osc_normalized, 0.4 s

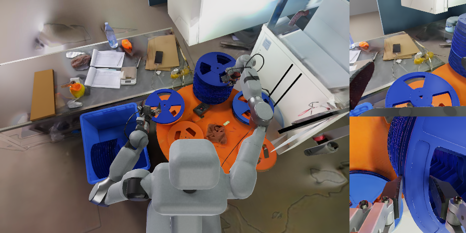R 747 -304 277, 27 9 -96, 91 31 29, 35. L 539 210 370, 95 -15 -26, -15 -99 0, 100. Camera -136 49 1463, 46 1 -89, 1 -100 -1

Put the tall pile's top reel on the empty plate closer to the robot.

[-0.140, 0.046, 0.011, -0.002, 0.003, 0.050, 1.00, 0.000, 0.000, 0.000, 0.000, 0.000, 0.000, -1.00]
